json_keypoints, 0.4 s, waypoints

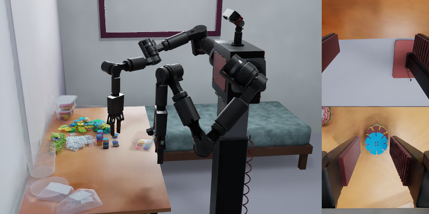R 573 -71 39, 5 -4 -100, -68 -73 -1, 38. L 383 458 146, 4 -1 -100, 0 -100 1, 86. Camera 514 1776 855, -10 -93 -34, -99 11 0
{"right": {"points": [567.5, -66.1, 158.3, 593.2, -49.8, 38.6, 553.7, -91.9, 38.4]}, "left": {"points": [378.5, 459.9, 266.1, 382.7, 405.3, 146.9, 383.1, 510.9, 145.4]}}

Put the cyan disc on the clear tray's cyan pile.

{"right": {"points": [567.0, -66.9, 154.4, 592.4, -50.5, 34.8, 552.8, -93.1, 34.6]}, "left": {"points": [378.6, 460.0, 265.9, 382.7, 405.4, 146.7, 383.0, 511.0, 145.2]}}
